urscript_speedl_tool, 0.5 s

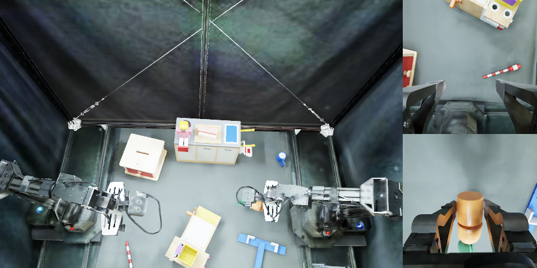R 289 1176 255, 0 100 0, -13 0 -99, 35. L -218 957 182, 26 97 -1, -2 -1 -100, 65. Camera 1245, 2 90 44, 100 -2 0

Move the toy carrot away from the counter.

speedl(in_tool([0.000, 0.001, 0.032, -0.01, -0.42, -0.02]), a=5) # right
rq_move(255) # right
speedl(in_tool([0.000, 0.000, 0.000, 0.00, 0.00, 0.00]), a=5) # left
rq_move(0) # left
